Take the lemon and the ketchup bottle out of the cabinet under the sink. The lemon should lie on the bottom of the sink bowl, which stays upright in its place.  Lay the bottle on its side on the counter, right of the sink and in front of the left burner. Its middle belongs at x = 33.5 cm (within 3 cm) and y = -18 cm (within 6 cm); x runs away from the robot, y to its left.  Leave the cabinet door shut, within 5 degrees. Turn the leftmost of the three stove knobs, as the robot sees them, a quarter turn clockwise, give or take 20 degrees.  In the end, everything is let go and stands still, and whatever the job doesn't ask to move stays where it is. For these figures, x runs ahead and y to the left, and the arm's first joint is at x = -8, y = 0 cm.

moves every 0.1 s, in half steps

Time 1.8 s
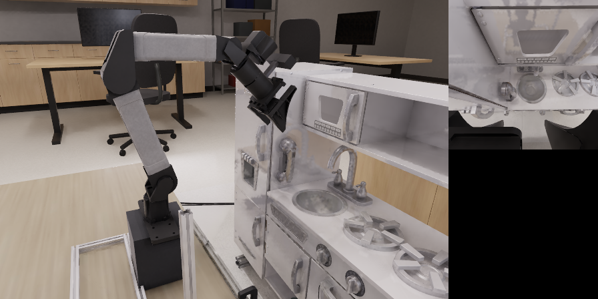C521 R536566454566569529540499408075

R501524490500500500495
R502548480501500497495
R495582470500500500495
R485614460496500509500
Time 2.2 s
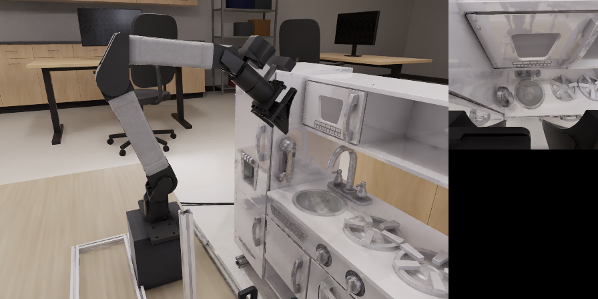C521 R539569452572563529538499408064

R483616466495498510500
R482612467496496509500
R482608467497494507500
R481608465497496507500
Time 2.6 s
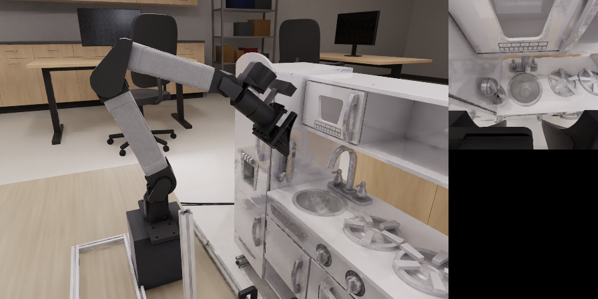C521 R540583446573562528537499407064

R479612466496494509494
R479614466496494509494
R479616466498494508500
R474624466497494511500
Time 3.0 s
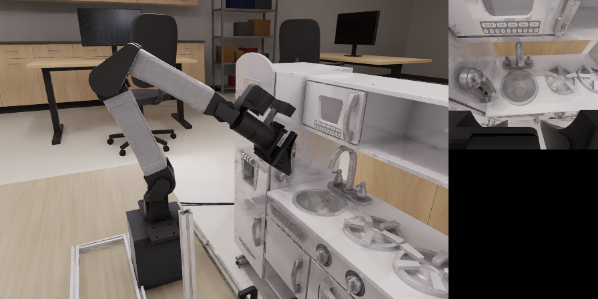C521 R541594441576558528536498407059

R470632467498494515500
R468630468496494517500
R469628470498494515496
R468628471500494514500
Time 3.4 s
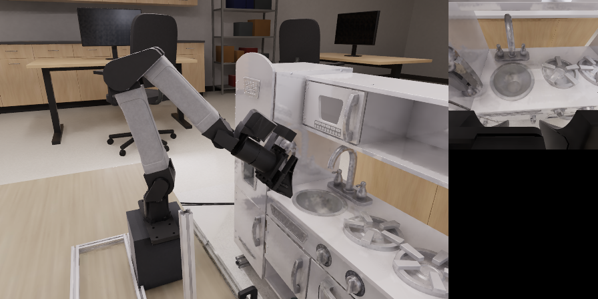C521 R543608435578557528535498407054

R463616474498494515500
R458616474499494517500
R463614474500494514500
R461600479500494514500
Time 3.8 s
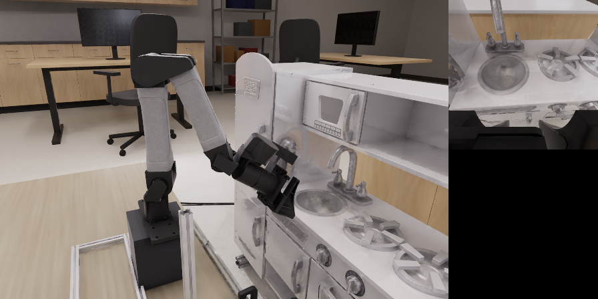C521 R544619430579555528535497406054

R453604482501494516500
R459600483501494513500
R457608477501496513495
R451606481501496516495
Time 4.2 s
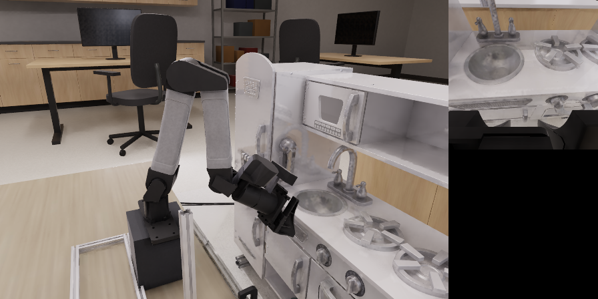C521 R544632425579554527535497406048

R450586488502494518500
R455572492502494515500
R464560494502494511500
R465558496502496511500
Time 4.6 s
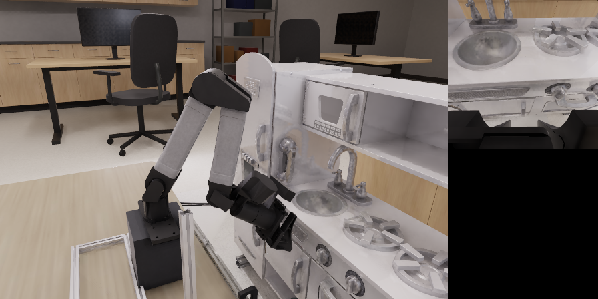C521 R542640423578556528535498406049

R466552498502496511500
R471538499502496511500
R473534498501496509500
R478532499500496507500
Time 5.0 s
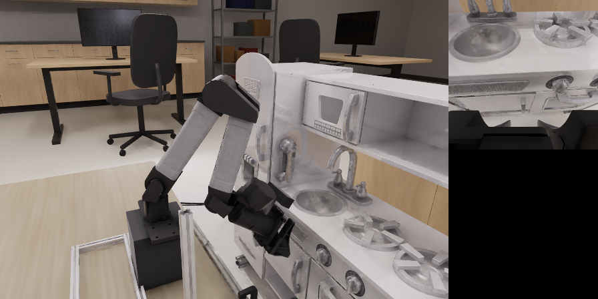C521 R541644422578556528535498406049

R477536498501496509500
R477536498501498509500
R479532497501498506500
R479528501501496506500
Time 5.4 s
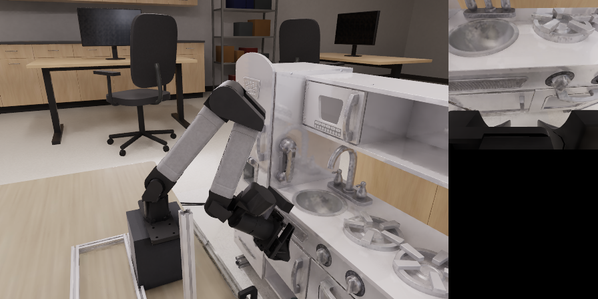C521 R541647421578556528535498406049

R478524502503496508500
R479518504501496506500
R479518504500498507500
R479520504500498507500
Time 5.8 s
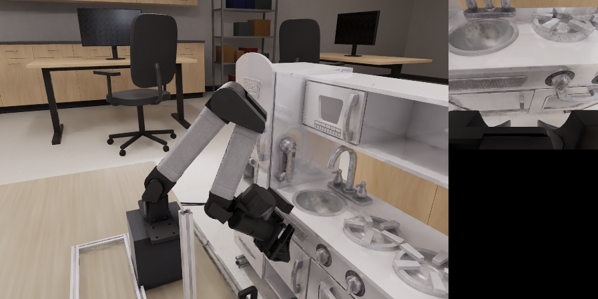C521 R541647421578556529536499407049

R476520503501498509500
R479516504500498507500
R485510502
R485510502
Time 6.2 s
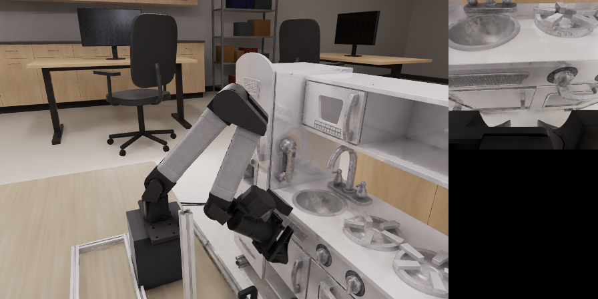C521 R540648421577557529536499407049

R487508501
R489504502
R494502501
hold
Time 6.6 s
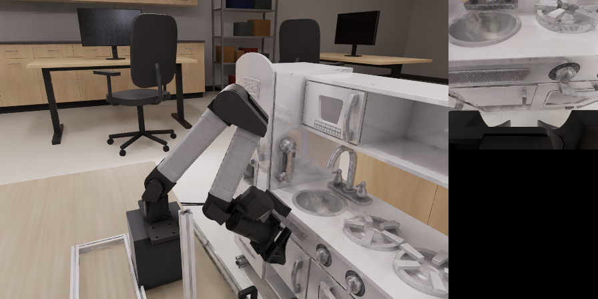C521 R539649421576558530537499407049

hold
hold
R507514503
R515530505502498499500
R532550511501494497500
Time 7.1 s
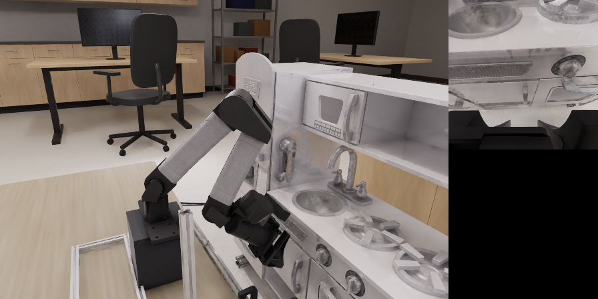C521 R538653421574560530537501407049

R548554513500492493500
R544536510501494490500
R544528518501494490500
R544522522502494492500
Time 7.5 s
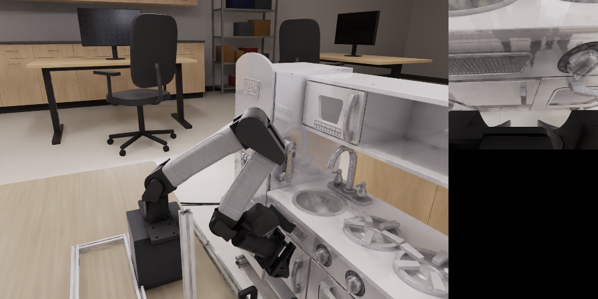C521 R542661422575559531538500408049

R546520521500496493500
R542512519500498493500
R538508516501500494500
R536506513501502494500
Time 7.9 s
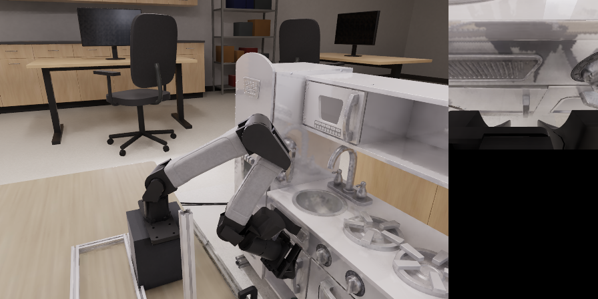C521 R547664425575557534542500409049

R531504509501504494500
R526506508
R526506508
R531504509
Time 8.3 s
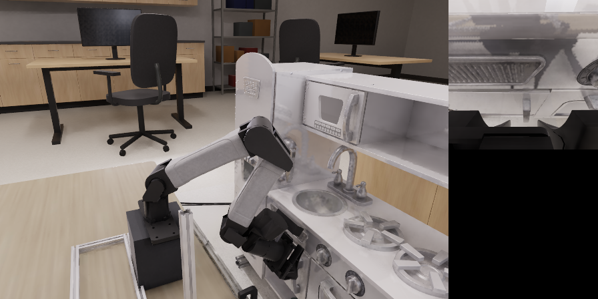C521 R549666426575556534542500409049

R533502508501504494500
R525502506
R517502504
R515498502
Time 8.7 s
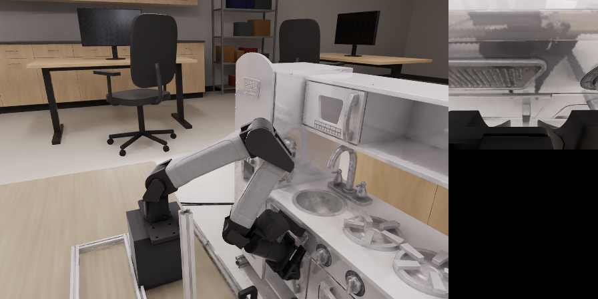C521 R551667426576556534541500409049

R517496504
R518496503
R518496503
R513496502
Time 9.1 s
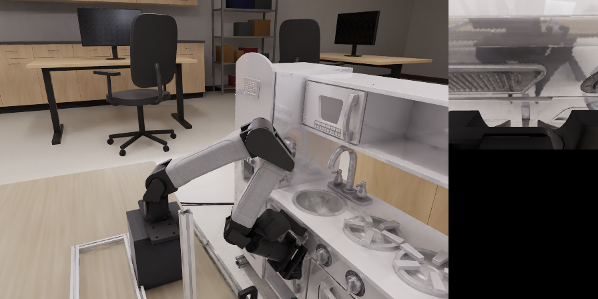C521 R552666427576555534541500409049

R507498500
hold
hold
hold
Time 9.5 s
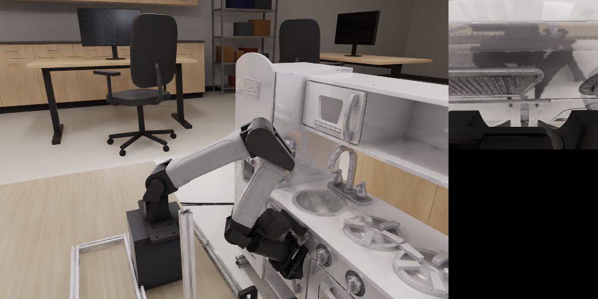C521 R553666426577555533540499408049

hold
hold
R500500500500498500460
R500500500500498500460
R500500500500498500467
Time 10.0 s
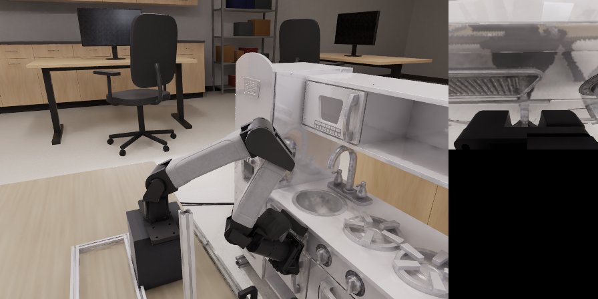C521 R553666427577554533540499408011

R498500501500498500489
R498500501500500500491
R500500500500500500491
R498500501500500500491
R489502497498502504491
R482502494497506507491
R464502492496514512491
R446502489493522519491
